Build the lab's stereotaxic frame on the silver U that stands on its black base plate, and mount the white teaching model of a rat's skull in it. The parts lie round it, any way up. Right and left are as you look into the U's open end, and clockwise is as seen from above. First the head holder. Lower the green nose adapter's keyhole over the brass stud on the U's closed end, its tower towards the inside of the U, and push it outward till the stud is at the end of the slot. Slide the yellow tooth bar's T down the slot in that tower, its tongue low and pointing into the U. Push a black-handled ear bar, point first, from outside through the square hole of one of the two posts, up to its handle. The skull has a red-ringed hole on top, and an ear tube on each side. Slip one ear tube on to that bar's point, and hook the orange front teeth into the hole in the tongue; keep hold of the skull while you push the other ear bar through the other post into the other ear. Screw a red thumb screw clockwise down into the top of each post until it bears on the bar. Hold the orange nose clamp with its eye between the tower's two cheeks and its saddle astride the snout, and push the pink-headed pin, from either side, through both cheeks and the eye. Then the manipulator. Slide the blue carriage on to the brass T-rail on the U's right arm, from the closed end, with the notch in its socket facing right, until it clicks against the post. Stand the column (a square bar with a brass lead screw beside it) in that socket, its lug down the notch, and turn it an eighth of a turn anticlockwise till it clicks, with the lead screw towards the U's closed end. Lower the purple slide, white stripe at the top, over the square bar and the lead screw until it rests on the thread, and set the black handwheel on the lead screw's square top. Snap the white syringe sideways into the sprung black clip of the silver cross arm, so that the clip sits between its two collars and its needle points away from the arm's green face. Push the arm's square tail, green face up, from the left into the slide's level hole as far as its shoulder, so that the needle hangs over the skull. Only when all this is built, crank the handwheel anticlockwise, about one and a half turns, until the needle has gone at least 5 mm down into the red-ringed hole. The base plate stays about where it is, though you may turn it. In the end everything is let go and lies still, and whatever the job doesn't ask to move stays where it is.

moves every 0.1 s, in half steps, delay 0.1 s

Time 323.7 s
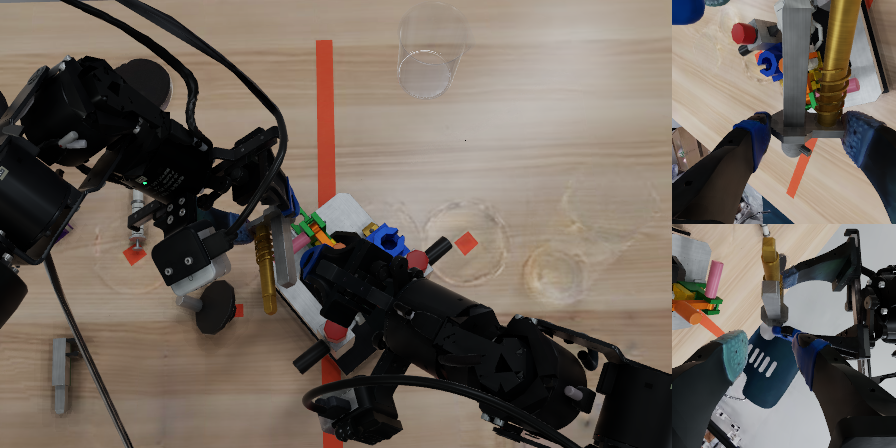C573 R493652289435558549442420516029e579619243 L487663299562577483422558477043e434612259

Re498508494 L502498504
L500498504
L500498504
L500498506
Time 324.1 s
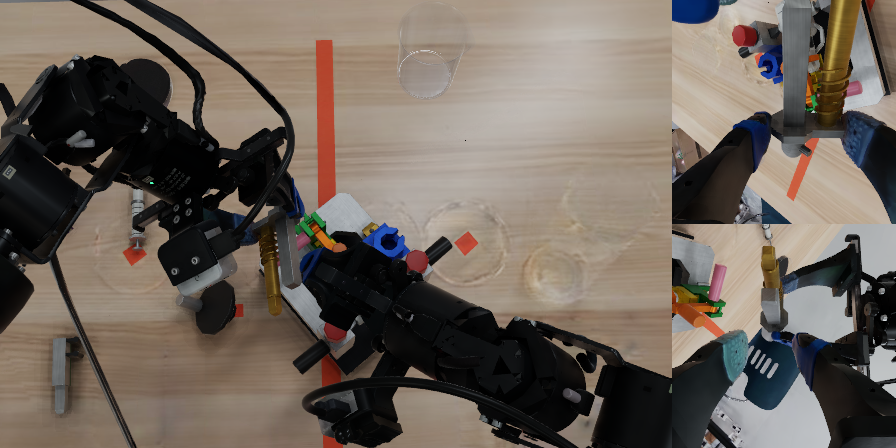C573 R493652288435558549441421516029e579619242 L488663299561577482421557477043e435612259

L500498506
L500498504
hold
hold
R490508502500498502500
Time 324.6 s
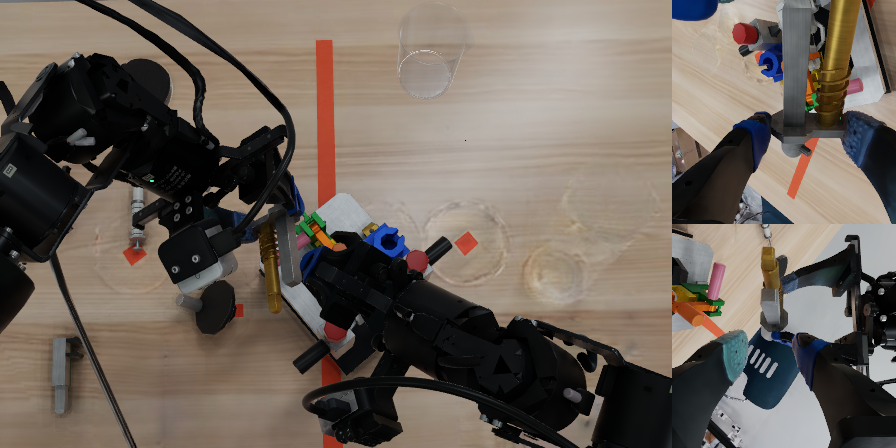C573 R493652288435558549441421516029e579620242 L488663300561577483421557477043e435612259

R482514505500498504500
R482518509500498504500
R484522509
R486520509
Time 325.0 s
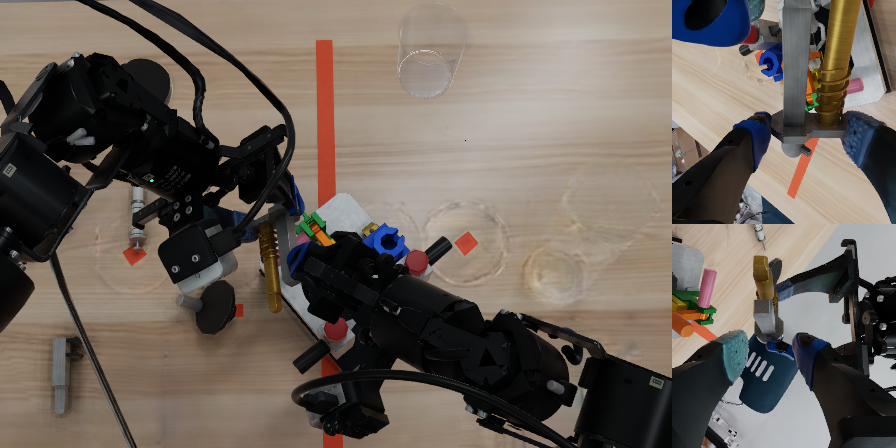C573 R489654290433556549443419515029e577622244 L488663300561577483421557477043e435612259

R486516509
R488514509
R494508506
R494506506e492512496
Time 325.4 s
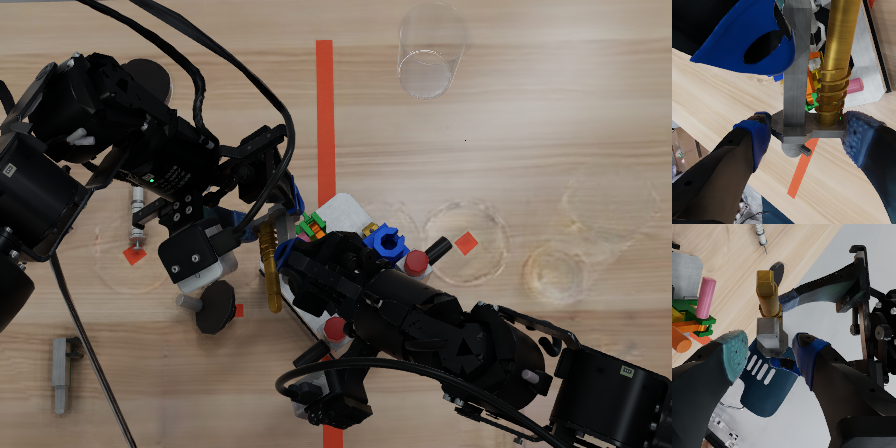C573 R487657291433556548443419515029e574624245 L488663300561577483421557477043e435612259

R492508508e488514495
R492510508
R494510508
R496506504500500500470
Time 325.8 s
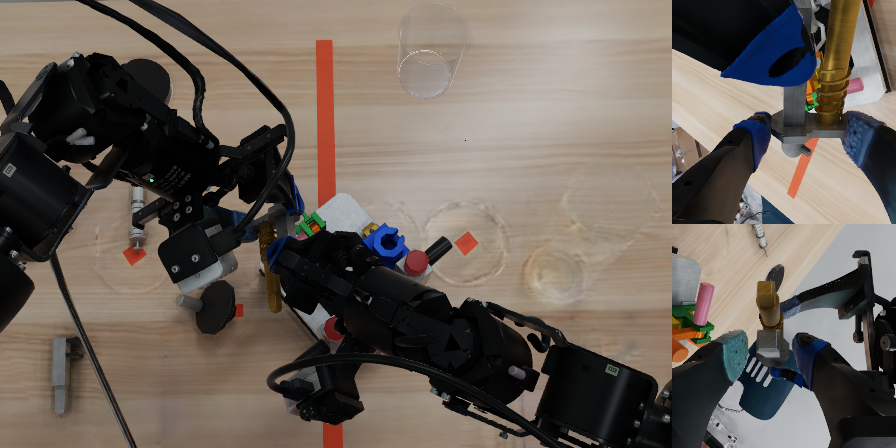C573 R485659292433556548443419515029e572626245 L488663300561577483421557477043e435612259

R498504502500500500470
R500500502500500500484
R500500502500500500489
R500500500500500500489
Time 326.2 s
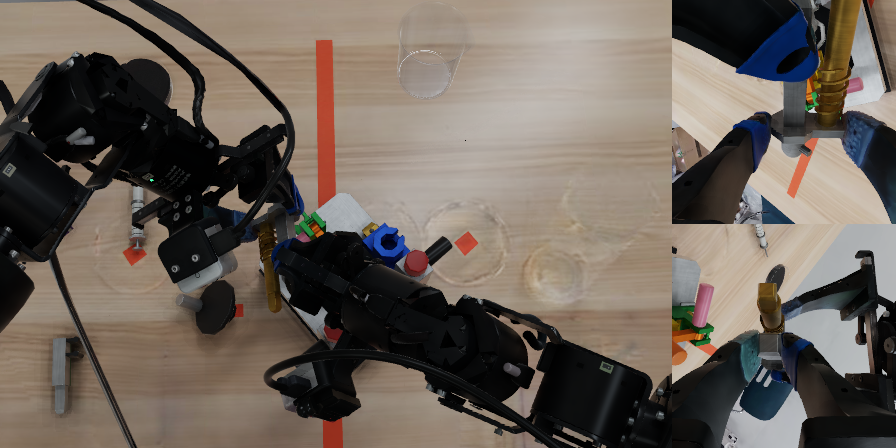C573 R485659293433556548443419515012e571626245 L488663300561577483421557477043e435612259

R500500500500500500489
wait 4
L500500500500500500518
L498500502500500500518
L498500502500500500515
hold
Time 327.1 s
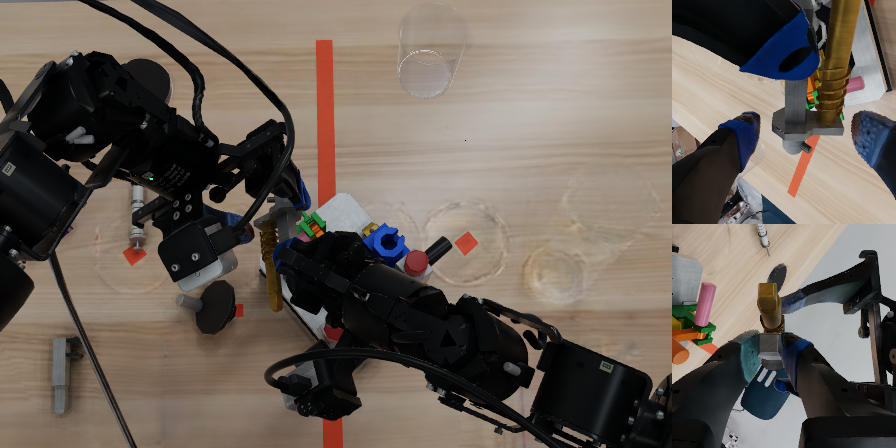C573 R485660293433557548443420515012e571626245 L488663300561577483421557477058e435612259

L488486499
L478470503500500498500
L474462507
L467464511
